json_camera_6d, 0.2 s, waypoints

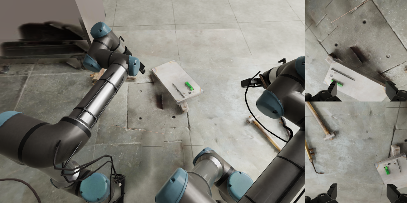R 435 -69 794, 4 7 100, -100 2 4, 88. L -79 -166 991, 44 39 81, -76 -31 57, 87. Camera 1075, -2 -53 -84
{"right": {"position": [0.435, -0.069, 0.794], "rotation": [0.021, 0.997, -0.067, -0.999, 0.024, 0.038], "gripper": 0.088}, "left": {"position": [-0.079, -0.166, 0.991], "rotation": [-0.473, 0.866, -0.163, -0.762, -0.309, 0.569], "gripper": 0.087}}

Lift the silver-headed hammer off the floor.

{"right": {"position": [0.522, -0.045, 0.868], "rotation": [0.118, 0.981, -0.157, -0.992, 0.124, 0.030], "gripper": 0.088}, "left": {"position": [-0.078, -0.166, 0.991], "rotation": [-0.473, 0.866, -0.162, -0.762, -0.309, 0.569], "gripper": 0.087}}
